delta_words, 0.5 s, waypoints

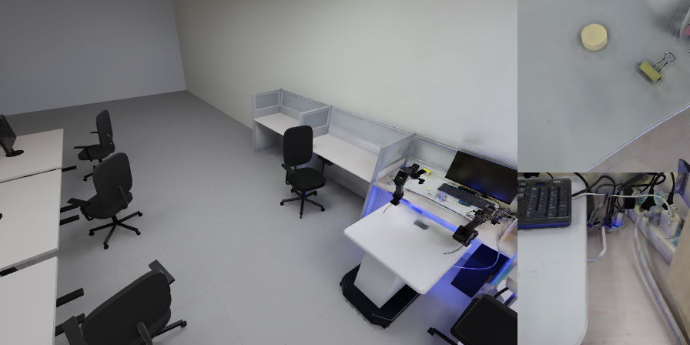R 1907 1382 1489, 81 34 49, 52 0 -86, 70. L 1627 1383 2007, 73 67 12, 17 -1 -99, 87. Camera 1573, 0 54 84, 100 0 0

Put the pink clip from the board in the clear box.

done
